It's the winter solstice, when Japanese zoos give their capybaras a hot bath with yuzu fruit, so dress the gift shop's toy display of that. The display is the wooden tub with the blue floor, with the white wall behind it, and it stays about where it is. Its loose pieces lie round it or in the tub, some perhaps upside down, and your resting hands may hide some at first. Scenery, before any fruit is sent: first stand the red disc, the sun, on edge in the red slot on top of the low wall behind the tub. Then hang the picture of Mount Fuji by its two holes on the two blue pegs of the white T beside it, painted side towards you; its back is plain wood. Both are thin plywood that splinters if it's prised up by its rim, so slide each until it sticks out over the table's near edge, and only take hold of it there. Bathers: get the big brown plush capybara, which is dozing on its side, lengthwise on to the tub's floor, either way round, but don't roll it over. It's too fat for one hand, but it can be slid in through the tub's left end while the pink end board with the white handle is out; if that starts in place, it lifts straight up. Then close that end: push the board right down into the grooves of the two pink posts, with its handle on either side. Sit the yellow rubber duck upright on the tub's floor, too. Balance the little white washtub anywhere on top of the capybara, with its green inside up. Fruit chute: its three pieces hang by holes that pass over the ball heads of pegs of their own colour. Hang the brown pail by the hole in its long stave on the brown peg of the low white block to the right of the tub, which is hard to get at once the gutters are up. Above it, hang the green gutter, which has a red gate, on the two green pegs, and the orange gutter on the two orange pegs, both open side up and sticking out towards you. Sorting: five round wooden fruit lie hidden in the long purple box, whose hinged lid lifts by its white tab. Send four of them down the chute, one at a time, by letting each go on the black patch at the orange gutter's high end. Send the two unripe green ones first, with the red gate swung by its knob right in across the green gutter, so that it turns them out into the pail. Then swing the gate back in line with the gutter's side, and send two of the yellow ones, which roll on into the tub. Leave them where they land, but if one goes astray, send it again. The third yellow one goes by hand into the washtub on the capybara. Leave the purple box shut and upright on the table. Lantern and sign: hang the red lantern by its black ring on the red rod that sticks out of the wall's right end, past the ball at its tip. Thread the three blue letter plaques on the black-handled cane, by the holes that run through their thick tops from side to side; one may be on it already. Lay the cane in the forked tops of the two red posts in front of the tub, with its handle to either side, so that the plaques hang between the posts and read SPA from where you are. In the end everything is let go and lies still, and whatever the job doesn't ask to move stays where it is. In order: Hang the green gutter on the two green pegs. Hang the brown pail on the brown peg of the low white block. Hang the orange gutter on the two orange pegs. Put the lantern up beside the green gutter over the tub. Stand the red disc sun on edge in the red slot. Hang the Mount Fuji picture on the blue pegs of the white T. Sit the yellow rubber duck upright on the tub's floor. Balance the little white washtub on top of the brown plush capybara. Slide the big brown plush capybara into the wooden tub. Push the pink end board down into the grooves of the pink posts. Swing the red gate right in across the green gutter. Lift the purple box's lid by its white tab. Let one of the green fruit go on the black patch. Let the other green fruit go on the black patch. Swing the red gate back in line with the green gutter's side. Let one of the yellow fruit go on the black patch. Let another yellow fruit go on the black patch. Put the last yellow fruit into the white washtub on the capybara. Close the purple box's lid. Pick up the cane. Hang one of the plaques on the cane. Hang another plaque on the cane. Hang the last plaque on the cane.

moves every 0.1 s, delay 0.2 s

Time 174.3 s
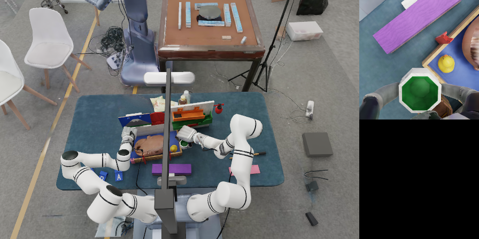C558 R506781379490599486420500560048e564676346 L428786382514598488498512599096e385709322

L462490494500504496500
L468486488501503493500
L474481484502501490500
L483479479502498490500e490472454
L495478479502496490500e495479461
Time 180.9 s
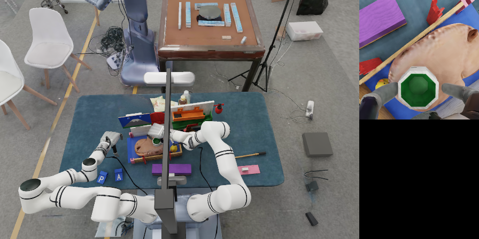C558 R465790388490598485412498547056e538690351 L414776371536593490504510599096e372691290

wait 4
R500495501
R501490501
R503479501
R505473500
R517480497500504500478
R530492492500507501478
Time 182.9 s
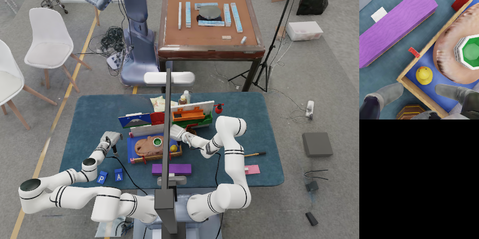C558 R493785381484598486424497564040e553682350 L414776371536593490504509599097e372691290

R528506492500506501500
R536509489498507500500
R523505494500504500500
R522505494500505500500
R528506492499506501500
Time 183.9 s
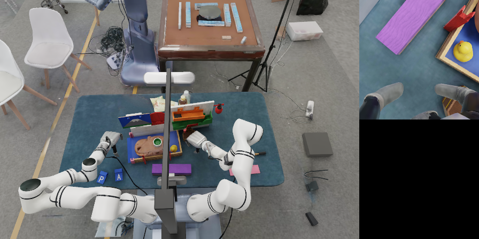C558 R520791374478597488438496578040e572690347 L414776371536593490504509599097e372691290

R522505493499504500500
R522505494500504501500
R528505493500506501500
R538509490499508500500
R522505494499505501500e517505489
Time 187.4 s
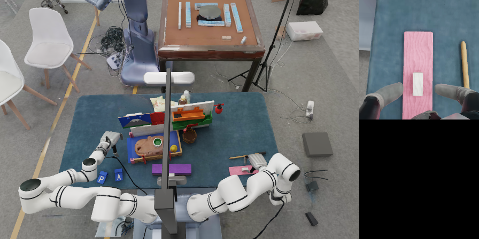C558 R600810353466594498491499600040e605708316 L414776371536593490504509599097e372691290

R502501499
hold
hold
R499506499
R498512499
R498516499
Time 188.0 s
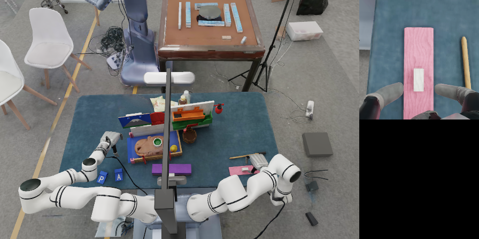C558 R601811353466594498491499600040e605710315 L414776371536593490504509599097e372691290

R498515500
R498513500
R499510500499501500500
R500506500
R500505500
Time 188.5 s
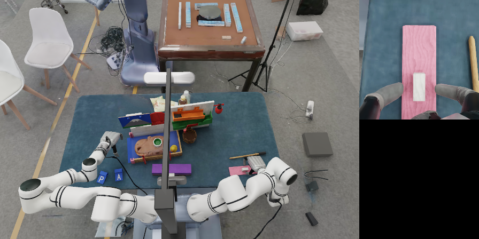C558 R600817353466594497492500600040e604715314 L414776371536593490504509599097e372691290

R499506501
R499508500
R500508500
R500506500
R500503500500500500461
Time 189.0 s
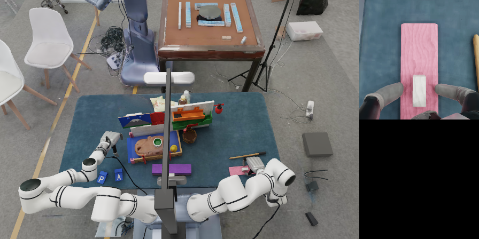C558 R599821353466594497492500600040e603717314 L414776371536593490504509599097e372691290

R500501500500500500461
R501500500500500500490
R500500500500500500490
R500500499500500500490
R500501499
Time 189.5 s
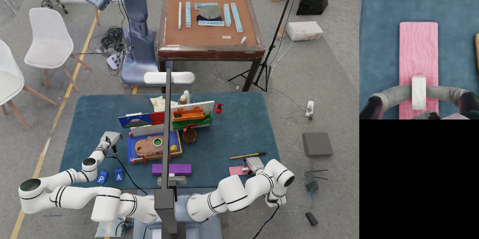C558 R599821353466594497492500600014e603717314 L414776371536593490504509599097e372691290

R500500500
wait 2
R500496500
R500491500
R497482501
R493476501500499499490
R481477500500497500490
R471482498499495501490
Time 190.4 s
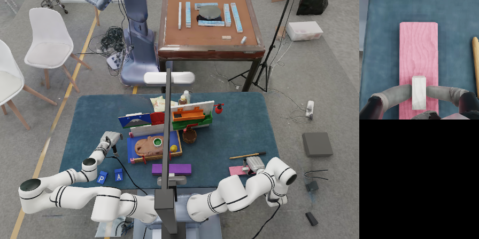C558 R597814352467594496491501600015e604712315 L414776371536593490504509599097e372691290

R478490498499496501490
R478494499500496500490
R471496497499495500490
R462495497499494502490
R478496500500497501490
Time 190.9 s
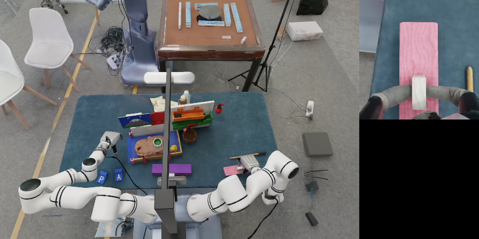C558 R585811351467594492483503599015e603707319 L414776371536593490504509599097e372691290

R478496500500497500490
R471496498499495500490
R461495498499494502490
R477498499499497501490
R476498499499497501490
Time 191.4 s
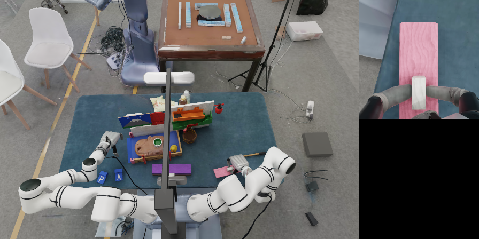C558 R569809349467594487474504596015e600706324 L414776371536593490504509599097e372691290

R471498498499495499490
R461496497499494501490
R476497498499497501490e497501503
R477497498499497501490
R471497497499495500490
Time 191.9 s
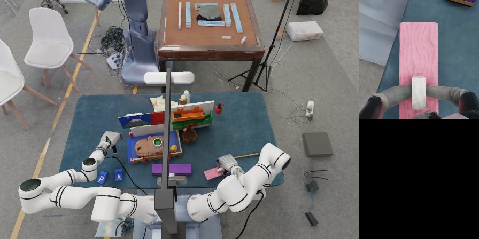C558 R555808348469593483466506594015e597707328 L414776371536593490504509599097e372691290

R461496497498494501490
R476498498499497501490
R476498498499497501490
R471498498499495500490
R461495498499494502490
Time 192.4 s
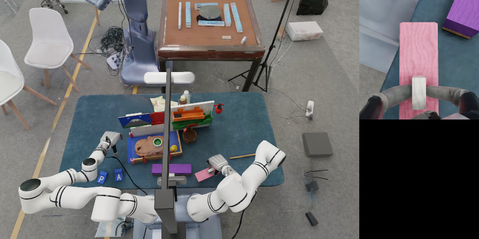C558 R541807346471593479459508591015e593709332 L414776371536593490504509599097e372691290

R477498498499496501490
R476498498499496500490
R471498497499495499490
R460495496498494502490
R477497499499497501490
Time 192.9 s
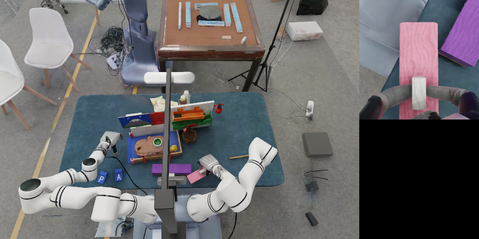C558 R526805345472593474450509586015e587711337 L414776371536593490504509599097e372691290

R476498499500496501490
R471499498499495500490
R461496497499494501490
R476498497499496500490
R476498497500496501490
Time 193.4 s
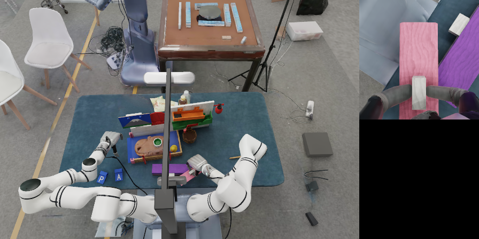C558 R513804344474592471443510582015e578714342 L414776371536593490504509599097e372691290

R471499498500495500490e481505508
R462497497500494501490
R476499499499496501490
R476499498499495501490
R471500499500495500490
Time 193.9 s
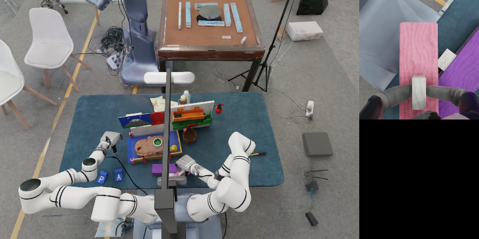C558 R499803342475591468436510577015e568716347 L414776371536593490504509599097e372691290

R462498497500493501490
R477499498500496501490
R477499499501496501490
R470501498500494500490
R462499497500492501490
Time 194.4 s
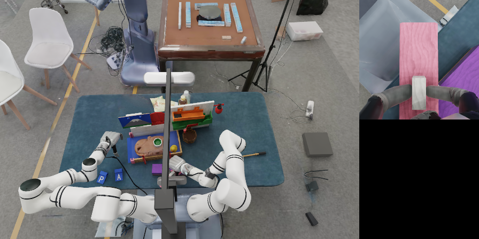C558 R486804341478591466430510571015e558716349 L414776371536593490504509599097e372691290

R477500498500495501490
R477500498500496501490
R470500498500495500490
R462498497501493501490
R476500498501495501490
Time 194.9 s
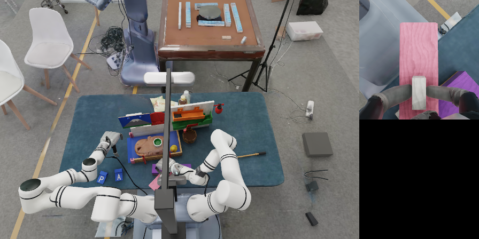C558 R469803339481591463422509562015e547715350 L414776371536593490504509599097e372691290

R477500498500495501490
R470500498500494501490
R462499498500493501490
R477500498500496500490
R477503499501495501490
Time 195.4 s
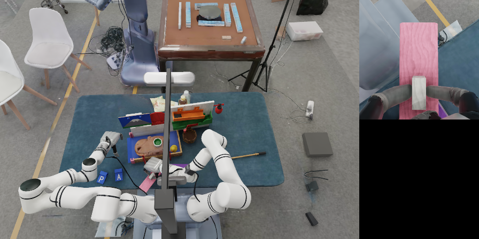C558 R455803338483591461416508554015e537714350 L414776371536593490504509599097e372691290

R471508500502494501490
R466507500502493501490
R470514501503493501490
R473520503504494501490
R478521502504495501490
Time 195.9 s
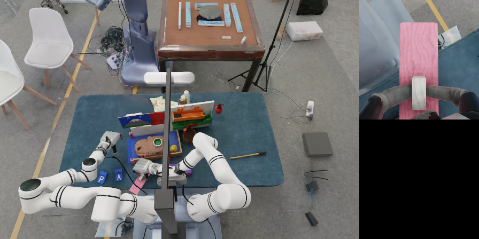C558 R441807337485592463411504546015e528716347 L414776371536593490504509599097e372691290

R486511501502497500490
R492511502502498500490e490506493
R492513503
R495515502502498500490
R495512501502498500490
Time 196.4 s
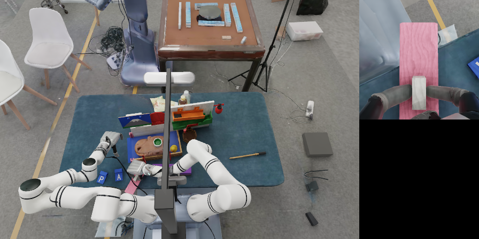C558 R434815338487593466409502541015e523723342 L414776371536593490504509599097e372691290

R496510502
R498505501
R499504501
R499506501
R500508501e494502496
